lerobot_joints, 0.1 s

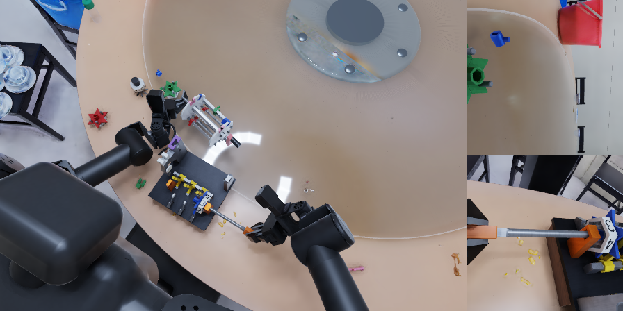R joints -55 -77 85 -118 -33 33 66, 224 -251 113, -45 47 -76, 86 1 -51, 14. L joints -3 15 -23 -84 24 -3 47, 517 273 66, 85 45 -26, 47 -88 1, 107. Camera 162 -221 1010, 26 16 -95, 52 -85 0
{"right_j1.pos": -55.3, "right_j2.pos": -77.3, "right_j3.pos": 84.9, "right_j4.pos": -118.1, "right_j5.pos": -33.5, "right_j6.pos": 33.4, "right_j7.pos": 65.6, "right_grip.pos": 13, "left_j1.pos": -2.8, "left_j2.pos": 15.1, "left_j3.pos": -22.6, "left_j4.pos": -84.0, "left_j5.pos": 24.0, "left_j6.pos": -2.8, "left_j7.pos": 47.3, "left_grip.pos": 100}

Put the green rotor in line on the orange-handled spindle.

{"right_j1.pos": -55.3, "right_j2.pos": -77.3, "right_j3.pos": 84.9, "right_j4.pos": -118.1, "right_j5.pos": -33.5, "right_j6.pos": 33.4, "right_j7.pos": 65.6, "right_grip.pos": 0, "left_j1.pos": -4.6, "left_j2.pos": 16.6, "left_j3.pos": -24.6, "left_j4.pos": -82.4, "left_j5.pos": 25.6, "left_j6.pos": -4.0, "left_j7.pos": 48.0, "left_grip.pos": 100}
